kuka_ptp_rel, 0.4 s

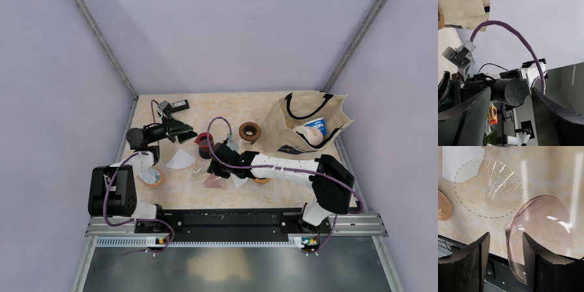R joints 61 97 65 -21 10 72, 205 76 94, 42 44 -79, -12 -84 -53, 40. L joints 1 85 38 81 74 -113, 282 142 295, 26 -95 15, -20 10 97, 50. Camera -106 20 854, 50 3 -87, 1 -100 -3

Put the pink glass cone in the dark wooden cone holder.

R: PTP_REL {A1 0.01, A2 0.00, A3 -0.08, A4 0.14, A5 -0.04, A6 0.03}
R: GRIP(39.9)
L: GRIP(50.3)
